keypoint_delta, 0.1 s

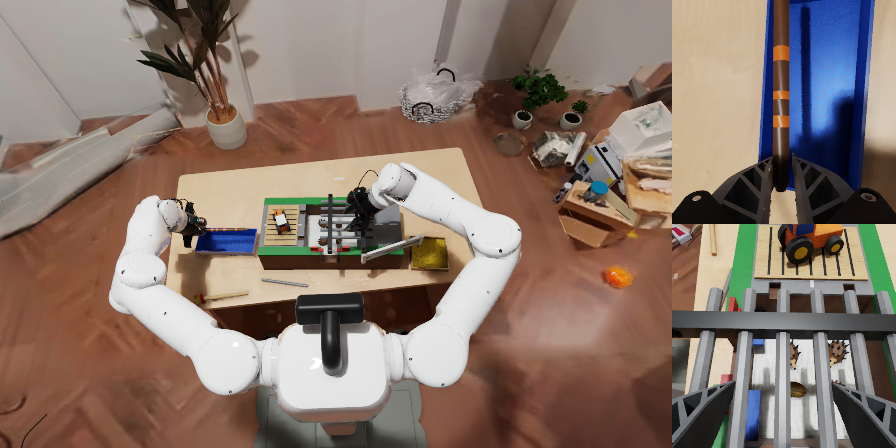R 11 1068 651, -59 81 0, 1 0 100, 64. L -490 1167 685, 19 93 33, 2 33 -94, 10. Camera 1273, -2 86 52, 100 2 0

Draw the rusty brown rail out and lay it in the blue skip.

R500500500500500517500500483 L497506504500496509500503491
